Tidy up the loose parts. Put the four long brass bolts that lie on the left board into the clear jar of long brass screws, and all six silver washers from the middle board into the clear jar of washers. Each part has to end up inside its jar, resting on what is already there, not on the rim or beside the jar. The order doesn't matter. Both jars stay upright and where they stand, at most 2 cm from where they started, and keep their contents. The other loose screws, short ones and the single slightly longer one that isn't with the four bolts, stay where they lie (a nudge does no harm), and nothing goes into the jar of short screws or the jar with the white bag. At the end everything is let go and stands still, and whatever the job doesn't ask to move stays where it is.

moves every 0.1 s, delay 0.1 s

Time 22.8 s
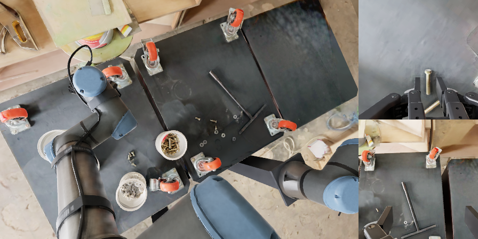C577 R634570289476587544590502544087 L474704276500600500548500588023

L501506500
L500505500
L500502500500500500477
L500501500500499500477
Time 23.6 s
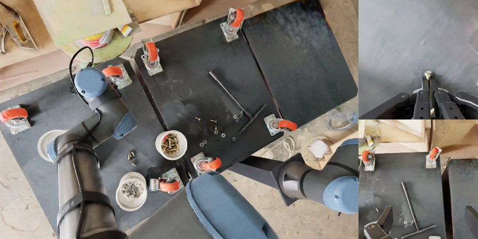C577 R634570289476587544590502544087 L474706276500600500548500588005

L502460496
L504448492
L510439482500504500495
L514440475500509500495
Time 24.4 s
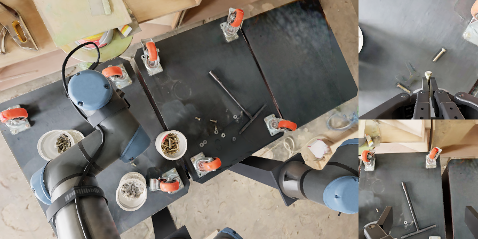C577 R634570289476587544590502544087 L483673262500600500560500580005

L517474470500508500496
L507489487500504500496
hold
hold
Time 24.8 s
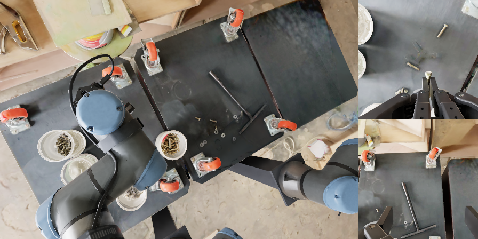C577 R634570289476587544590502544087 L488664253500600500567500574005

L515500497500501500496
L553498488500505500496
L597498473500511500496
L619499457500514500496
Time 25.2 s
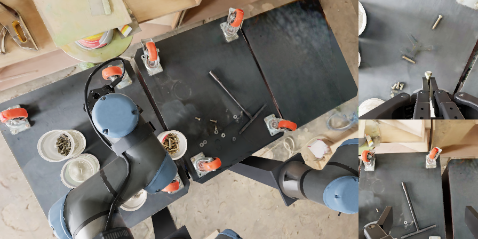C577 R634570289476587544590502544087 L499664250500600500570500571005

L610503449500514500496
L575503458500510500496
L535502478501505500496
L509500495
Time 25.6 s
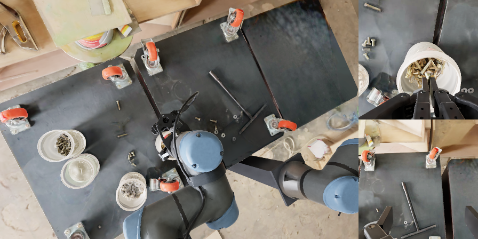C577 R634570289476587544590502544087 L534665235500600499580500560005

hold
hold
hold
L500506500
L500512500
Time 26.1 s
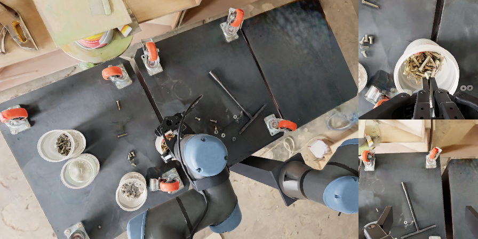C577 R634570289476587544590502544087 L535665234500600500580500559005

L500517499
L500517499
L500517499
L500513499
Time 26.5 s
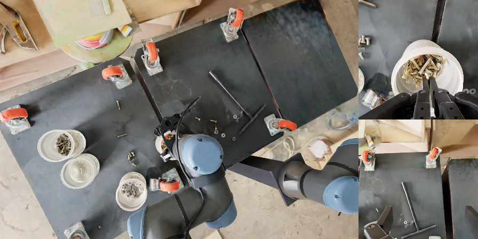C577 R634570289476587544590502544087 L535670234500600500581500559005

L500513499
L500514499
L500518499
L500517499
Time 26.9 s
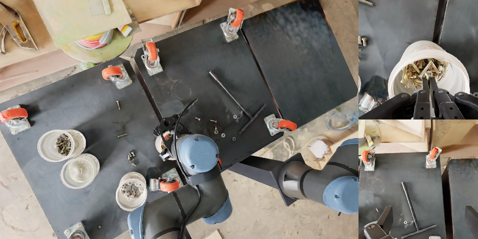C577 R634570289476587544590502544087 L535675234500600500581500559005

L500517499
L500512499
L500507499499500500514
L500501500499500500505
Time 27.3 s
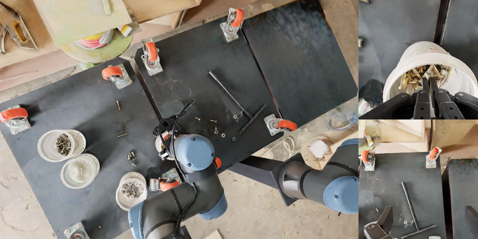C577 R634570289476587544590502544087 L535680234500600500581500559005

L500500500500500500505
L500499500500500500494
L500488500
L500477500
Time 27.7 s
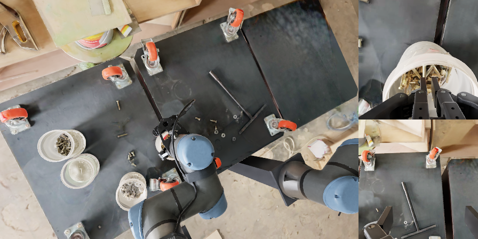C577 R634570289476587544590502544087 L535680234500600500581500559009

L497457503501500500513
L495447504501500500513
L483442513501504500512
L474445521500509500500
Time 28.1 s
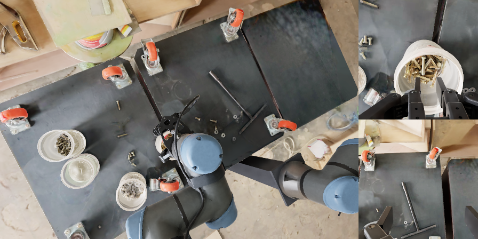C577 R634570289476587544590502544087 L534665235500600500581500559023

L479467517500508500500
L492485507500503500500
hold
hold
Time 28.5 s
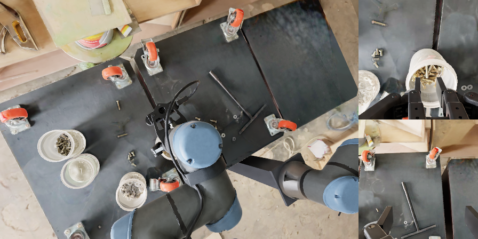C577 R634570289476587544590502544087 L528654240500600500585500553023

L497502504500501500500
L488508515500503500500
L474518529500505501500
L460531542500508501500
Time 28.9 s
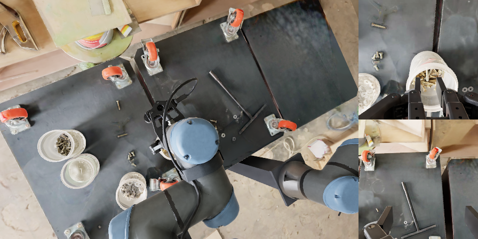C577 R634570289476587544590502544087 L525656243500600500586500551023

L450543549500509500500
L443555551500511500500
L440564548500511500500
L441571542500512500500
